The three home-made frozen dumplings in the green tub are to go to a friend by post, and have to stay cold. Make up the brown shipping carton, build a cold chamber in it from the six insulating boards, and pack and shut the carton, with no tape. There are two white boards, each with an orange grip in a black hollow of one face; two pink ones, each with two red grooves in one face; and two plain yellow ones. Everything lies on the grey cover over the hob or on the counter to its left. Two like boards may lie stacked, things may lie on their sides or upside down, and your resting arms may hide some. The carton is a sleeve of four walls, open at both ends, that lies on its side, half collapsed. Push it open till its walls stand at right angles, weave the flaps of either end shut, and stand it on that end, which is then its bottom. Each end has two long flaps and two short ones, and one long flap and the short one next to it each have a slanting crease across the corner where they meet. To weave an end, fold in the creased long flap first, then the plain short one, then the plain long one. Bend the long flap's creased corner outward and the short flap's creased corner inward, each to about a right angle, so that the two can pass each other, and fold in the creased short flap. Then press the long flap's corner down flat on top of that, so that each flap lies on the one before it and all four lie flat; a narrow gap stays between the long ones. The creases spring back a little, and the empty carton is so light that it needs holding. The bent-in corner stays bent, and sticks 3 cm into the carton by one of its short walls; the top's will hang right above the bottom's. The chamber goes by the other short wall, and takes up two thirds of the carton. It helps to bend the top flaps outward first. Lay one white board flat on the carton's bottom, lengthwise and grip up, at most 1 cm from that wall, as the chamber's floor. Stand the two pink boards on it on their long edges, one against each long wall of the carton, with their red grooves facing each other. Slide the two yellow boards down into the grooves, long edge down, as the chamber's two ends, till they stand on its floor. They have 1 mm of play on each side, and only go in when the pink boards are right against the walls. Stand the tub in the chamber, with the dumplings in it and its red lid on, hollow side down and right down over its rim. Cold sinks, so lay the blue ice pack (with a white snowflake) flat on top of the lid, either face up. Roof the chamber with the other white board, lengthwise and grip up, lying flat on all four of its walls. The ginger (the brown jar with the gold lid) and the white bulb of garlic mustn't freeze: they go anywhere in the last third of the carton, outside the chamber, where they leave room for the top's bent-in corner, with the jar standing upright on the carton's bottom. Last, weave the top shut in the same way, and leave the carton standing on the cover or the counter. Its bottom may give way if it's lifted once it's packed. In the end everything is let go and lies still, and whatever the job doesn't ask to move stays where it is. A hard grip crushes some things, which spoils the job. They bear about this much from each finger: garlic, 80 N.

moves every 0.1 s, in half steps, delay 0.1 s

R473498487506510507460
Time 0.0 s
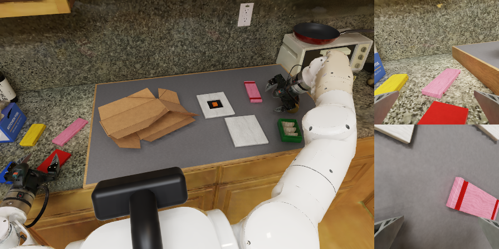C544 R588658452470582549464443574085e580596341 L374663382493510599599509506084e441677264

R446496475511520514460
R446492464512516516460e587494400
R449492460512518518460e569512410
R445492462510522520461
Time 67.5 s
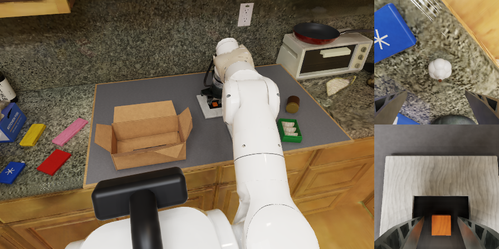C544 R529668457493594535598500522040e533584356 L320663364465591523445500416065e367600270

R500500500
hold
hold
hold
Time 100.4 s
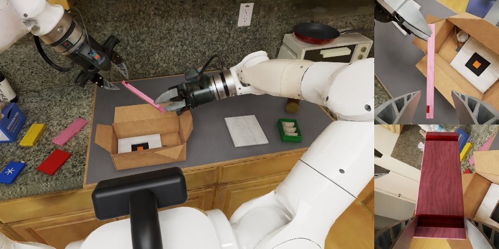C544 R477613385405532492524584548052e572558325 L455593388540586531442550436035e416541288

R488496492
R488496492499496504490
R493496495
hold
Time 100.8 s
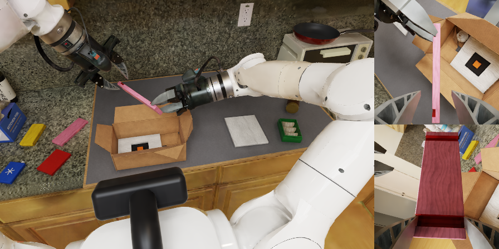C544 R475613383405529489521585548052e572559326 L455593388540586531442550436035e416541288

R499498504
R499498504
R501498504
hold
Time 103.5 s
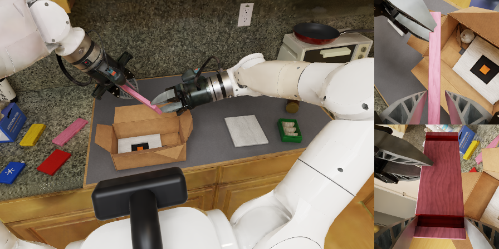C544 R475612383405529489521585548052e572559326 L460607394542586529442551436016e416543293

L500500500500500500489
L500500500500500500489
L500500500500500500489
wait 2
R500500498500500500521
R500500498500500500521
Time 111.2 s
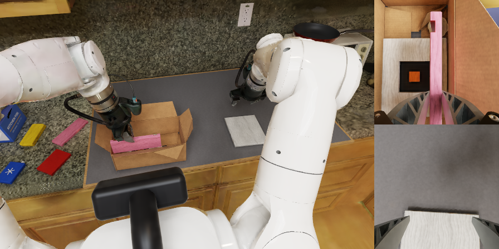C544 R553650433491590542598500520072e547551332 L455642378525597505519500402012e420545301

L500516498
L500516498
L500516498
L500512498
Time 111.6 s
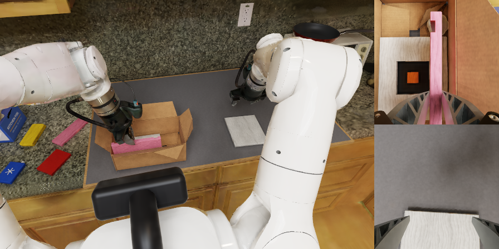C544 R553650433491590542598500520072e547551332 L456645378525597505519500402012e420546302

L500512498
L500514498
L499516496
L499516496
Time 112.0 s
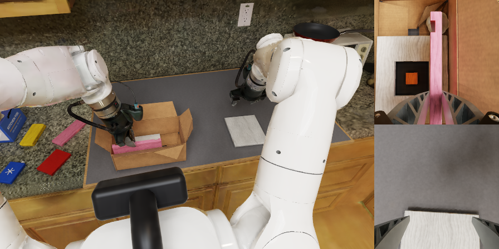C544 R553650433491590542598500520072e547551332 L456647378525597505519500402012e420547303

L500516498
L500516498
L500518498e487508505
L500518498e487508505
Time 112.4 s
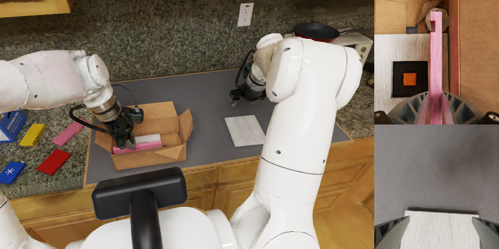C544 R553650433491590542598500520072e547551332 L456650378525597505519500402012e419547304

L502516498
L502510498
L500508498
L500508498
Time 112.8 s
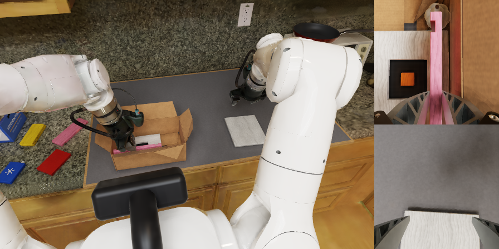C544 R553650433491590542598500520072e547551332 L456653378525597505519500402012e418548305

L500508498
L500508498
L500508498
L500510498
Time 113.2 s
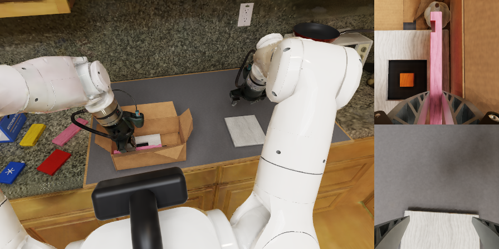C544 R553650433491590542598500520072e547551332 L456654378525597505519500402012e418549305

L500510498
L500510498
L500500500
L500500500
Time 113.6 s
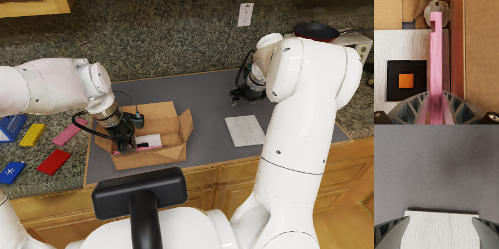C544 R553650433491590542598500520072e547552333 L456655378525597505519500402012e418549306

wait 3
R497528513500498500472 L500502500500500500514
R495554526502498500472 L500500500500500500506
R494558520500500500484
R497560517 L500476500
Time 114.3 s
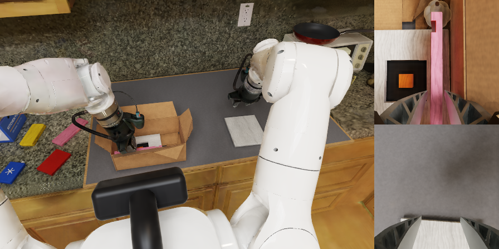C544 R552656436492590543598499521046e546555336 L456655378525597505519500402019e418549305

R495564526 L500450500
R497554517 L499452504
R503532495 L501446504
R505516483 L500434500
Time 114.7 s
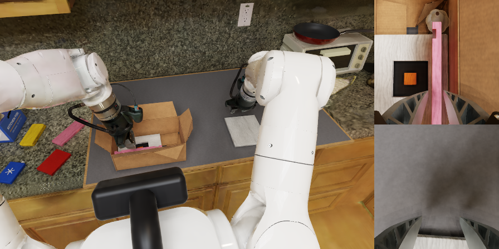C544 R552666440492590542598499521045e546560342 L456648378526597504519499402018e418547303

R504516473 L501422506e494490479
R508508461 L501454506e489498488
R510502451 L503482504
R512504440e526472466 L500498500
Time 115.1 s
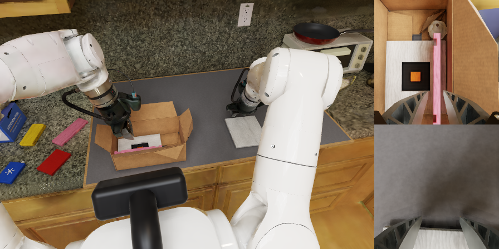C544 R553667435492590543598499521045e547558339 L456637378525597505519500402018e418546300

R512506440e527474464
R510504441
R510504441
R508506441
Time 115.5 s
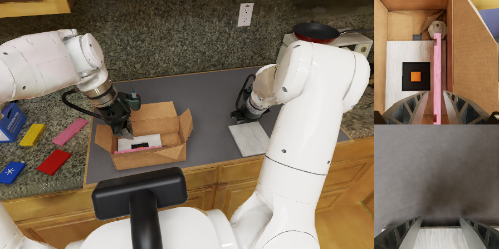C544 R555667424492590544598499521045e551552332 L456637378525597505519500402018e417546300

R507504447
R506506458
R500492482
R497482495
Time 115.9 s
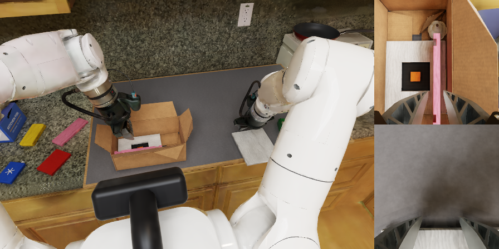C544 R557668416492590543598499521045e552549327 L456637378525597505519500402018e417546300

R496478501
R497480505
R499482504
R499482504
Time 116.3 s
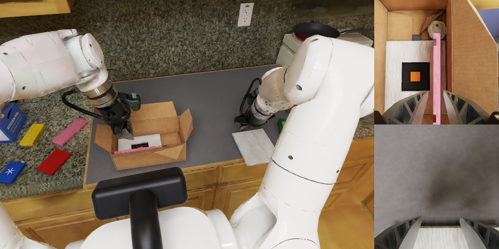C544 R557665416492590542598499520045e552548326 L456637378525597505519500402018e417546300

R499482504
R497482505
R496488503
R498492502
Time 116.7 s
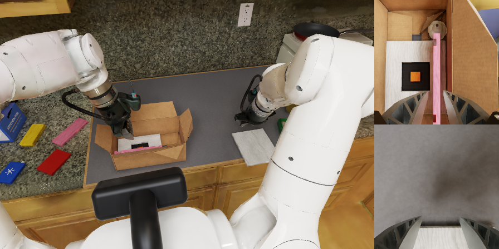C544 R557662416492590542598499520045e552547325 L456637378525597505519500402018e417546300

R498496500
R498496502
R498496500
hold
hold
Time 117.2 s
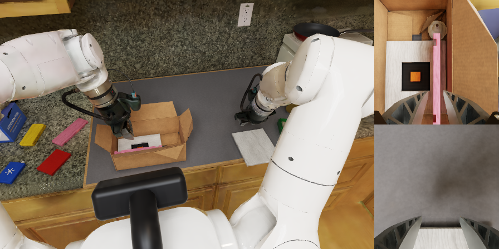C544 R557661417492590542598499520045e552547324 L456637378525597505519500402018e417546300

hold
hold
R500498498507490494500 L481478508502494500540
R501494496514482489500 L460458514504488497540
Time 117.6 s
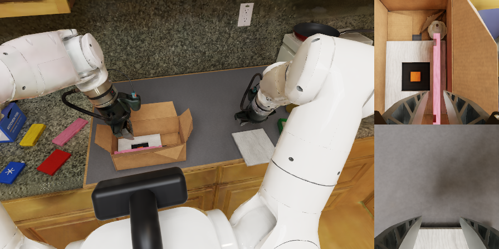C544 R556661417492590543598498522045e552547324 L455637378525597505519500402024e417546300

R500496492512484489500 L459460517504488497540
R501496494512486489500 L449482519502486498522
R501494496512486489500 L437496521503482495509
R502494491512484489500 L426500526503478495500e456518495
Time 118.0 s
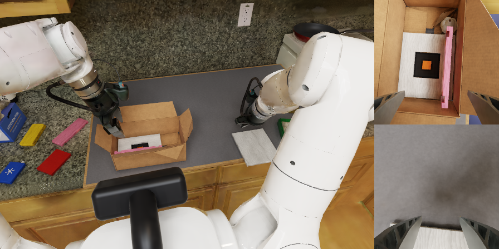C544 R556660416493586551594488533045e552545321 L447631381527596509528502404070e414546298

R503496495509490494500 L454502516502486498500e469514500
R501498496509490492500 L459502517501488496500
R502496498512486489500 L445502520503484495500
R503496493514484489500 L428504525503478495500
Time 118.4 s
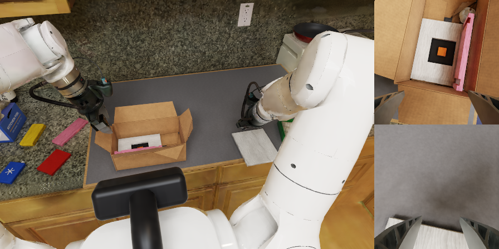C544 R557659415493582557589480541045e551543318 L436630385528595514538503408071e408548297

R503496495507492494500 L454504516502486498500
R501498494507490492500 L454502516501486496500
R500494498512486489500 L441502520503480495500
R501496494514484489500 L425504524503474495500e460524496
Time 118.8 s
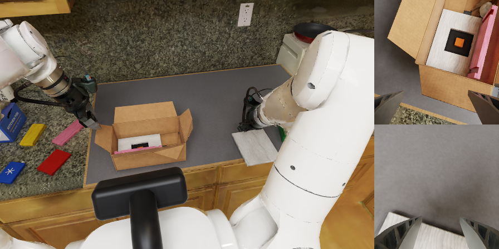C544 R557658415492578562583471547045e551542316 L425630389528594520549504413071e404550296

R501498496509490492500 L456504513501484496500e471518498
R503498493507490492500 L461502516503486495500
R501494496512486489500 L445500522503482495500
R503494493514484489500 L425504524505476495500
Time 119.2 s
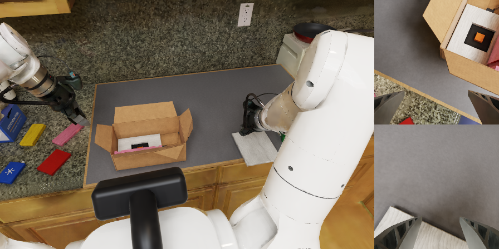C544 R557657414491573567576462552045e550542315 L415630393528593525560504420071e399554296

R501496494514484489500 L425514524503474493500
R503496495514484489500 L429520523503476493500
R502498491514484487500 L429524523503476495500e468532505
R502500491512484487500 L433532520503478495500e466536503
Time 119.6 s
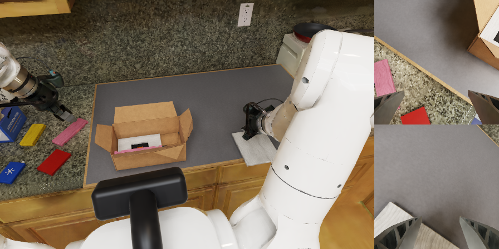C544 R557655413488566574566450556045e549541315 L400633398526591533573504432071e394558296

R500500492512484489500 L441538522503482495500
R503498493514484489500 L443544520503482495500
R504500491512484487500 L448550517503484495500
R504500489512484487500 L452558514501486496500
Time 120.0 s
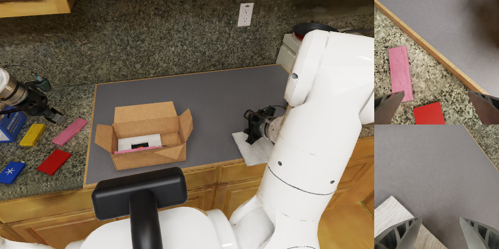C544 R557654412484560579554439558045e548542318 L388640402524589539582503442071e389564297

R502500491514484487500 L454562514501486496500
R503504493507490492500 L471538508500492498500
R502504489507490494500e517506503 L473538508500492498500
R503498487512486491500e525508503 L466546515502490498500e482538510
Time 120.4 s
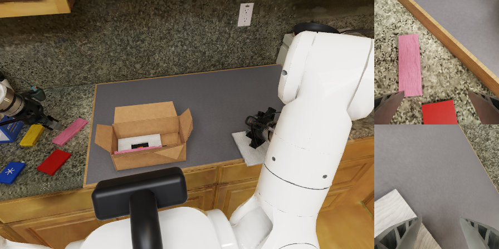C544 R558653411480555581543430558045e547543320 L380649404523588541586502449071e386570299

R505500485514486491500 L458564513501488496500e478548513
R502502491507494494500 L473540508501492496500
R505506483507494494500 L473538508502492498500
R507502476512488489500e533510499 L466546515504490497500
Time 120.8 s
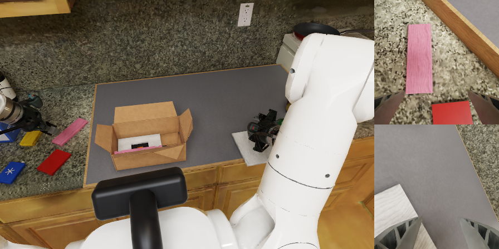C544 R558652409476549584533423555045e551545321 L374658407521587544589501455071e383576302

R510508471514486489500e545514499 L455564511502488498500
R503504485509492496500 L471542506500492498500
R512506467511492494500 L490514502
R519506443519486484500
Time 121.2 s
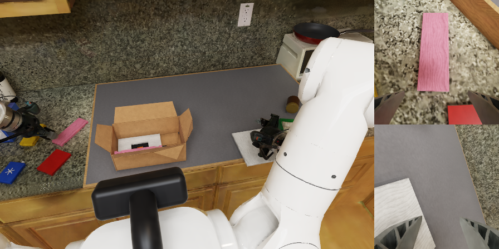C544 R560653404473544586521416550045e557547321 L367667409520587546592500460071e382581304

R513510454512492491500
R509510455511496496500
R517506443516494490500
R522514430514492491500
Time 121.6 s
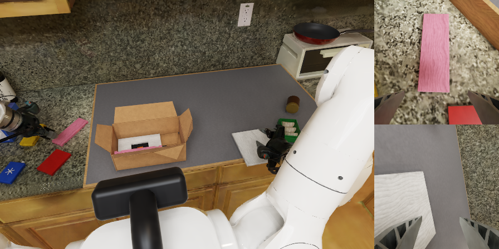C544 R563653394470537588509409541045e565550320 L367666409520586546592500460071e382581304

R511510457509496496500e557520468
R514514458509498496500e563524458
R516508448517494492500
R520514439515494493500
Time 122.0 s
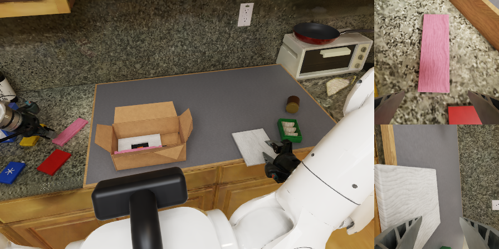C544 R566655383468531589500406533045e575554315 L367666409520586546592500460071e382581304

R514512458509496496500e544528475
R509526476505496497500e545532472
R507528486506496499500
R507532486504498499500
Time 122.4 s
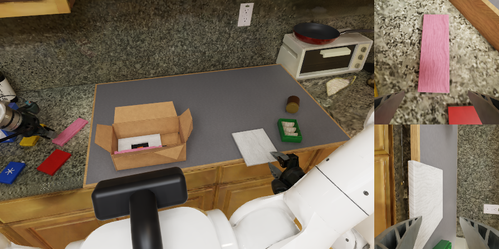C544 R569659375466527590494404527045e584561311 L367666409520586546592500460071e382581304

R506526489504498499500
R504524489
R504520489502498500500
R502516491
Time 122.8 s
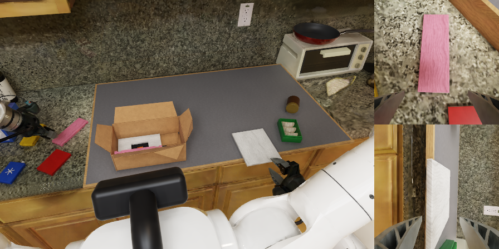C544 R570663373465525590492403524045e589566311 L367666409520586546592500460071e382581304

R505516493
R505514493502500500500e514518491
R504514491502498498500
R501510496
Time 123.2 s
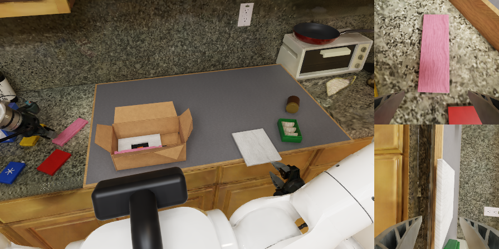C544 R571666371464525590491403523045e591569310 L367666409520586546592500460071e382581304

R500506500
hold
hold
hold
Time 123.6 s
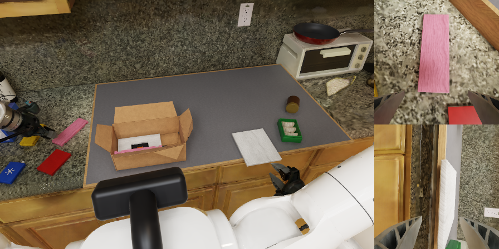C544 R571667371464525590491403523045e592570310 L367666409520586546592500460071e382582305

R496502511 L502528512
R494502522 L503552522500502500500
R495500524 L504560520
R494500522 L502546518
R494502522 L503534516
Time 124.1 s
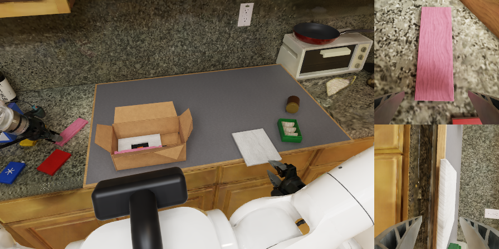C544 R570667374463525590490403523045e592571310 L368675412521586546591500459071e384587309

R494500520 L505528513
R497500515 L504522509500502500500
R498500509 L502514508
R498500511 L498506502
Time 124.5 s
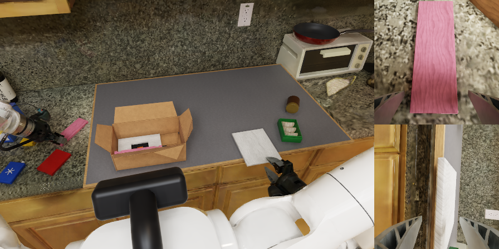C544 R568667378463525590490403523045e592571310 L369680415521586546591500459071e385591313

R497502513
R497500515
R497502515
R497500515
